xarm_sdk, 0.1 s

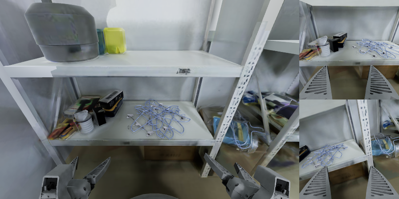R 332 -268 155, 92 -3 -38, -14 -95 -27, 119. L 334 251 161, 93 -2 -37, -2 -100 0, 119. Base. Camera 34 23 617, 87 0 -50, 0 -100 0
right.set_servo_cartesian([331.6, -268.2, 154.8, -144.3, -62.1, -40.7])
right.set_gripper_position(840)
left.set_servo_cartesian([334.3, 250.7, 160.9, -179.8, -68.1, -1.2])
left.set_gripper_position(845)
base.move(0.0, 0.0, 0.0)

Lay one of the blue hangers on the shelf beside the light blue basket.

left.set_servo_cartesian([334.3, 250.7, 160.8, -179.8, -68.1, -1.2])
base.move(10.0, 1.4, 0.0)
